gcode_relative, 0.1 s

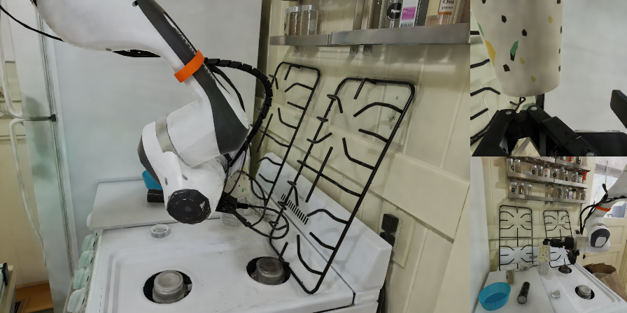R 581 178 228, 53 85 1, -85 52 10, 73. Camera 255 -537 460, 44 84 -32, 89 -45 5

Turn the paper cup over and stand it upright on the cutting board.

G91 G1 X4.0 Y-4.1 Z-2.4 A1.0 B-1.2 C0.4 S73.2
